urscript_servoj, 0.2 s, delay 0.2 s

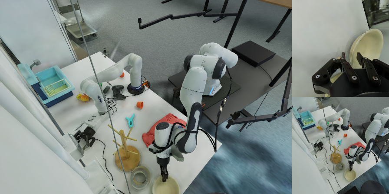R joints 19 56 10 -86 40 162 11, 688 365 33, 21 45 -86, 36 79 50, 39. Camera 912 525 1049, -35 -55 -76, -85 53 0
servoj([0.3279, 0.9824, 0.1699, -1.5052, 0.6902, 2.8272, 0.1931])
rq_move(141)

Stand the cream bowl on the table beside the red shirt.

servoj([0.3280, 0.9824, 0.1691, -1.5049, 0.6901, 2.8272, 0.1951])
rq_move(255)
